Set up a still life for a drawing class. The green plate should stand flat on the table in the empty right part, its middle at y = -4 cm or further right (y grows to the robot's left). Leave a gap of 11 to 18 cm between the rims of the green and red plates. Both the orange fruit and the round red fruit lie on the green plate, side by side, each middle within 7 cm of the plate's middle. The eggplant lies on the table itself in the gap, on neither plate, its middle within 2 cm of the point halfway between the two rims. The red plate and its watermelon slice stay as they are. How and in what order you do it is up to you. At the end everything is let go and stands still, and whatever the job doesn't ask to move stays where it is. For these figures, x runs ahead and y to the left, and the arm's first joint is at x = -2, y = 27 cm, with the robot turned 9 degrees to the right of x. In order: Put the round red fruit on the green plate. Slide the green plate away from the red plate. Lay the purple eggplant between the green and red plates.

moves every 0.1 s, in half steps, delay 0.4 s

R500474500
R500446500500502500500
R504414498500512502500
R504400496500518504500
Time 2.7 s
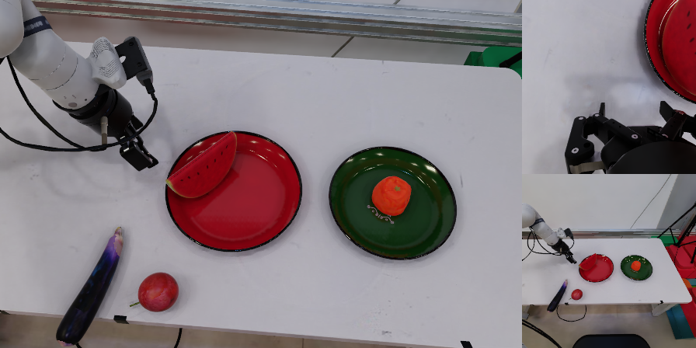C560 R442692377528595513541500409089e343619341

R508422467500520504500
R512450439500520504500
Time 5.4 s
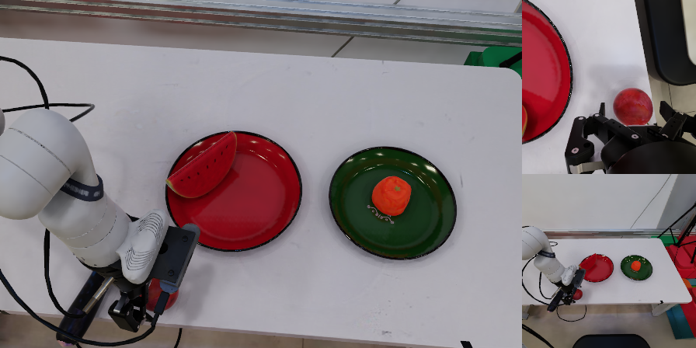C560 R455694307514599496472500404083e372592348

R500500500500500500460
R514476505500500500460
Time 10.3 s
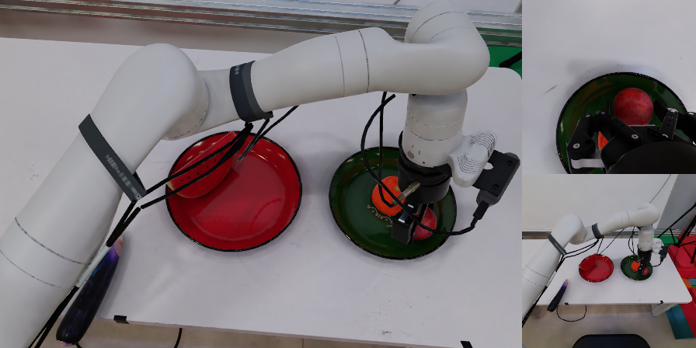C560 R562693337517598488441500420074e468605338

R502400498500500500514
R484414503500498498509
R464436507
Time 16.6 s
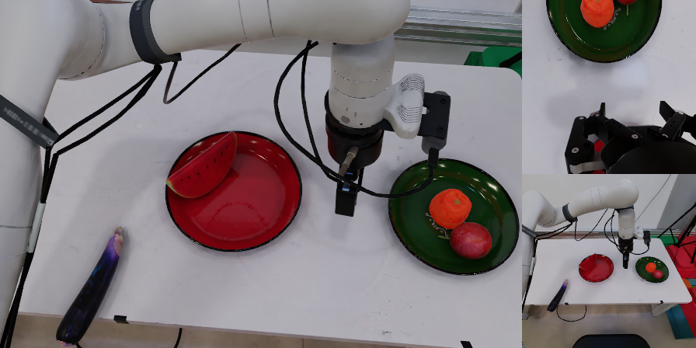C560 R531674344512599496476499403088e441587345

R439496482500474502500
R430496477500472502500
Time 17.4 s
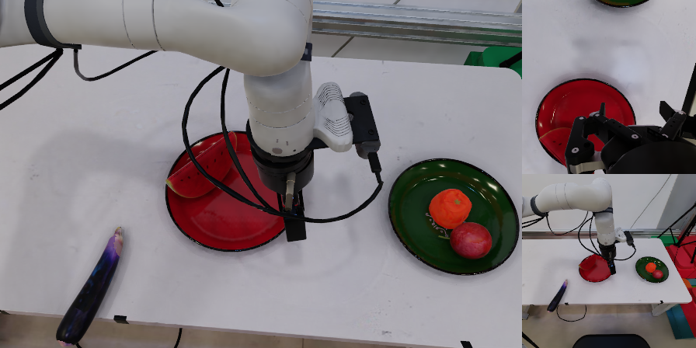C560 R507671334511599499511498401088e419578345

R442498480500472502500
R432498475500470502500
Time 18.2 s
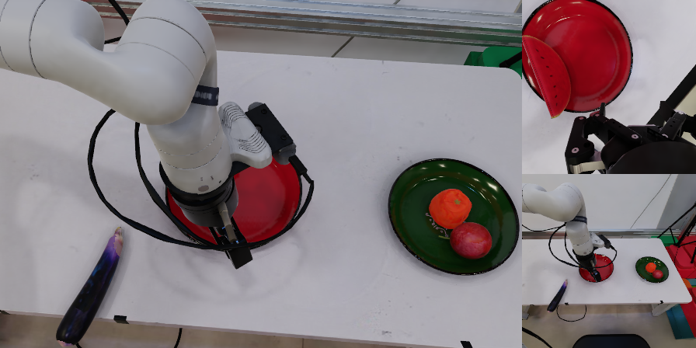C560 R481671323507600502552498414088e398570340

R442498480500476500500
R426496471500472500500
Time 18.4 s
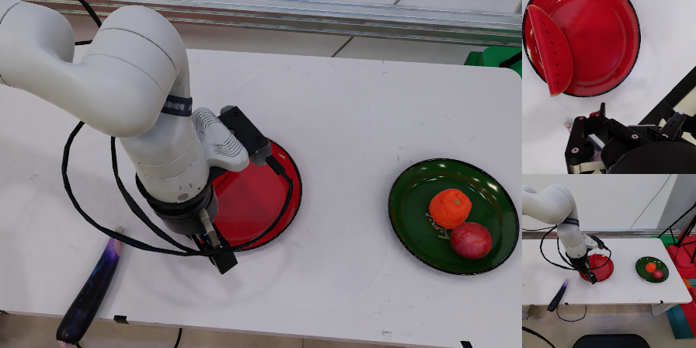C560 R473671320506600503563498422088e392568337

R446498480500476500500
R424502470500472502500e434506477
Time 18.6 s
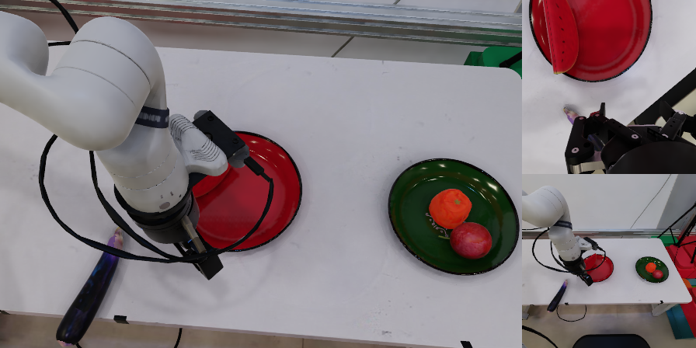C560 R466671317505600503571499429088e387566335

R397506459500460502500e409512467
R376514449498460502500
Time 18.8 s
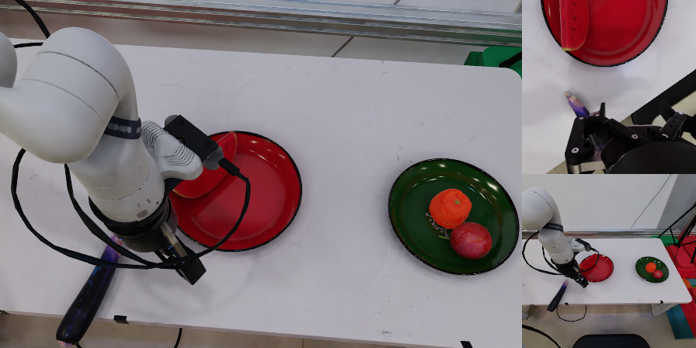C560 R459671314504600503577499437088e381565332

R382518453500466500500
R409520465500484500500
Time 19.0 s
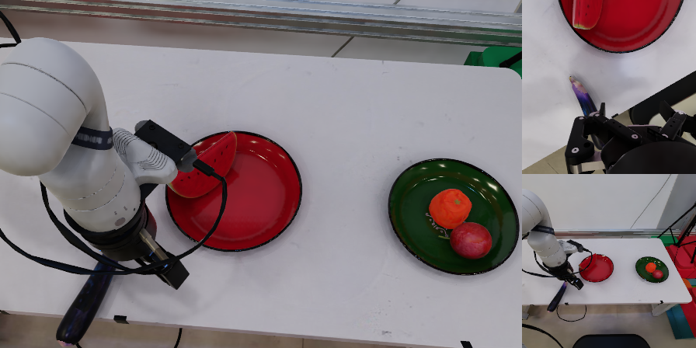C560 R453671311503600503583499444088e375565329

R434522475
R467514486
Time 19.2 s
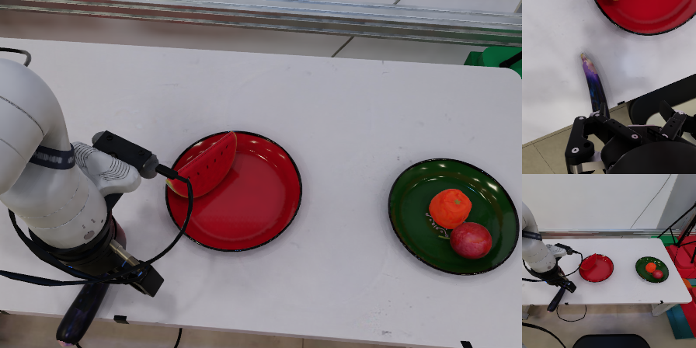C560 R442672306501600503590500457088e367566326

R490504497
hold
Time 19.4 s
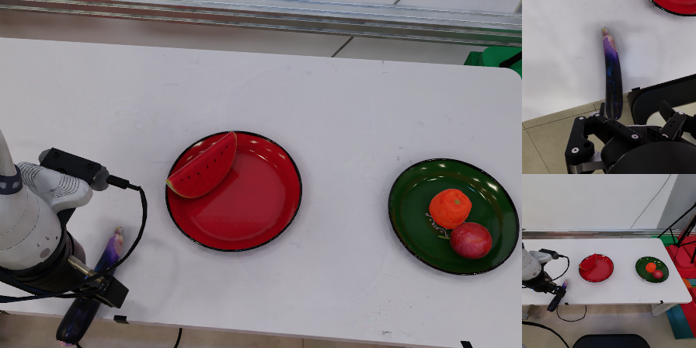C560 R430674302500600503594501467088e356569322

hold
hold
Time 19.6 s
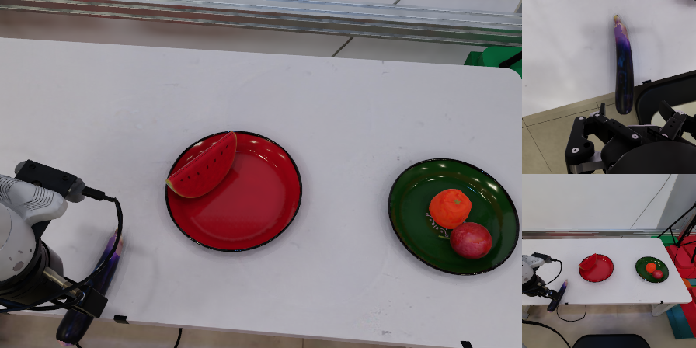C560 R424676299500600503594501467088e351572321

R505516514502496498487
R510532527502494498487
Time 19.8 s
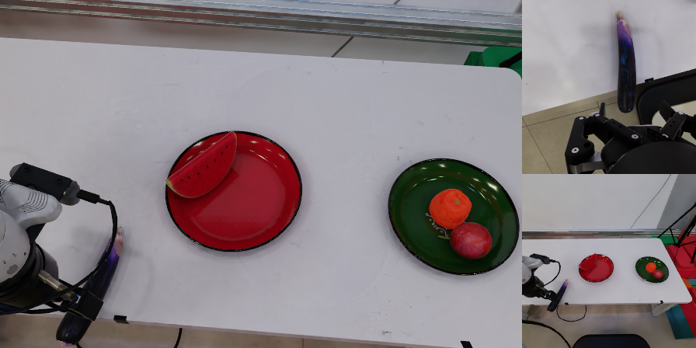C560 R423677299500600503594501467088e350573321

R513550537500490500491
R517562543498486500500
R512564531498492500500
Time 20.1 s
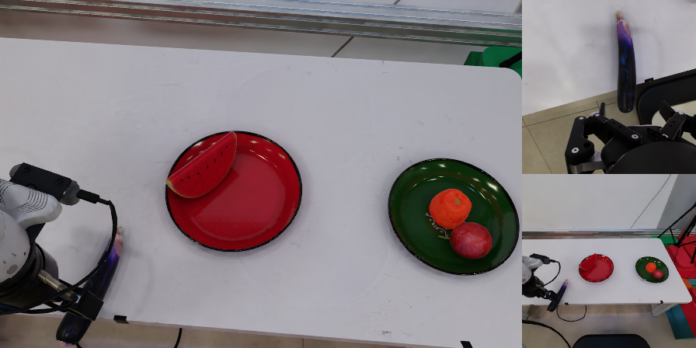C560 R424677299501600503595500467086e350574321

R505560516
R500544506
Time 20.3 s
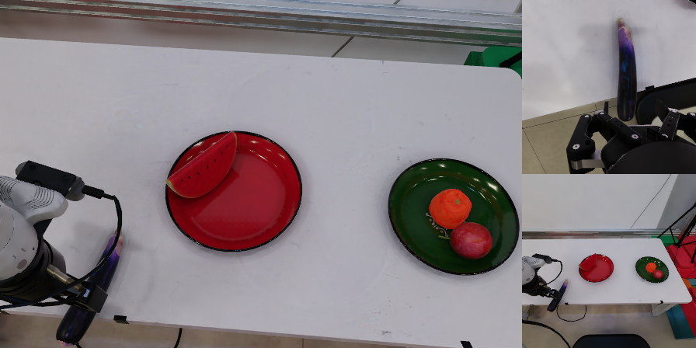C560 R425681303501600504595500470077e350575323

R500530502
R500516500500498500460
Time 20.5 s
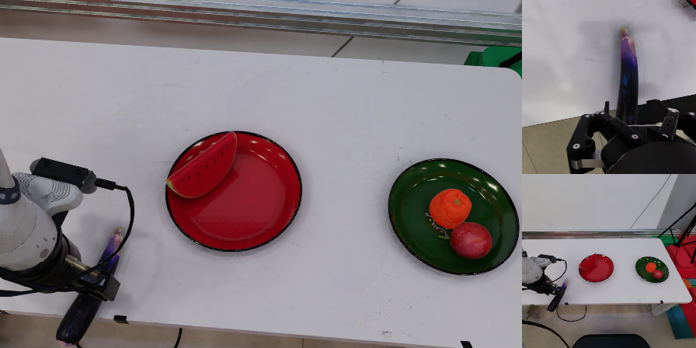C560 R427685307501600504597500474076e352577326

R498506498500498500460
R498502500500500500460
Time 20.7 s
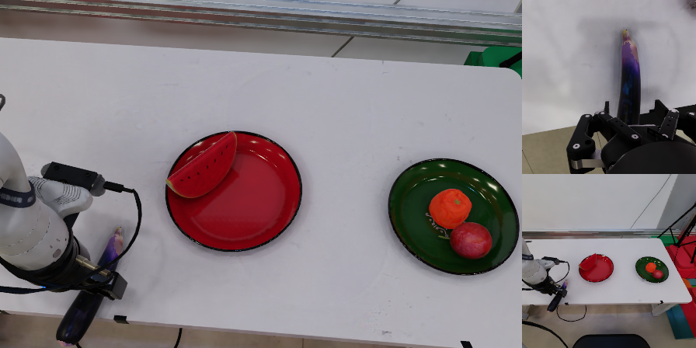C560 R427693309501600504597500475076e354579330

R500500500500500500460
R500500500500500500465
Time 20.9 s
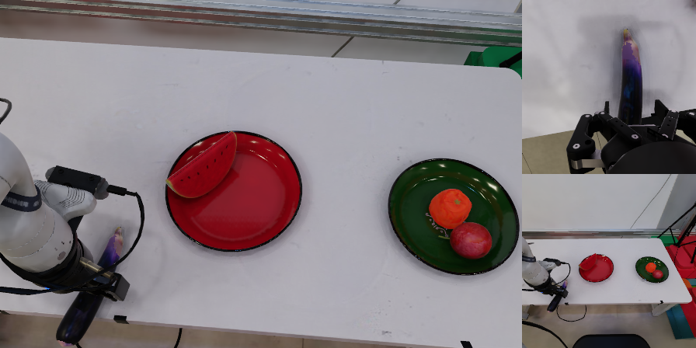C560 R428695309501600504597500475070e355580331

R500500500500500500466
R500500500500500500466
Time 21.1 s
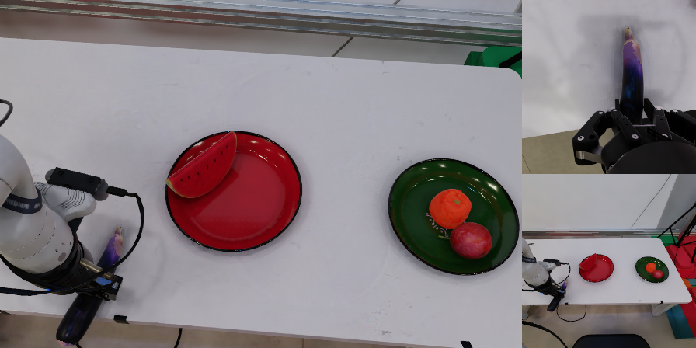C560 R427695309501600504597500476040e355580331

R500474500500500500466
R500446500
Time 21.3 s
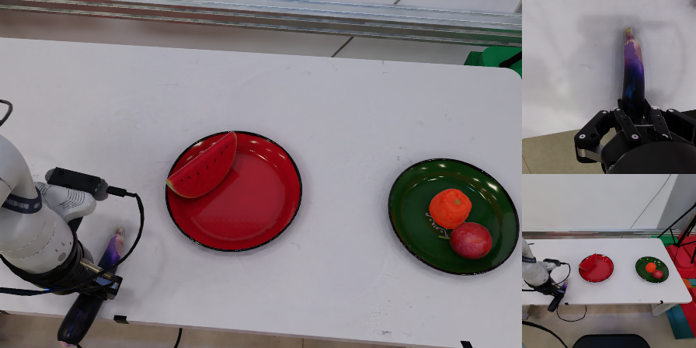C560 R427695309501600504597500476035e355580331

R502408502
R502384502
R517394507
